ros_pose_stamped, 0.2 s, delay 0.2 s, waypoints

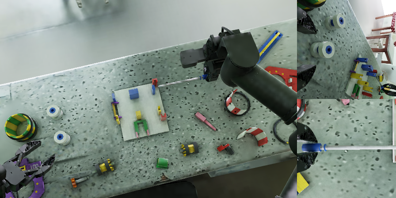R 511 -303 69, 0 -1 -100, 100 5 0, 18. L 335 311 64, 57 -65 -50, -75 -66 0, 63. Camera 148 -13 1018, 31 -5 -95, -17 -99 0
right_pose: {position: {x: 0.5115, y: -0.3026, z: 0.0688}, orientation: {x: 0.690, y: 0.723, z: -0.002, w: 0.002}}
right_gripper: {position: 0.0181}
left_pose: {position: {x: 0.3350, y: 0.3111, z: 0.0636}, orientation: {x: 0.788, y: -0.359, z: 0.456, w: 0.205}}
left_gripper: {position: 0.0625}

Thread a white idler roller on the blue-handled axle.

right_pose: {position: {x: 0.5093, y: -0.3016, z: 0.0648}, orientation: {x: 0.689, y: 0.724, z: -0.003, w: 0.001}}
right_gripper: {position: 0.0000}
left_pose: {position: {x: 0.3352, y: 0.3110, z: 0.0637}, orientation: {x: 0.788, y: -0.359, z: 0.457, w: 0.204}}
left_gripper: {position: 0.0619}
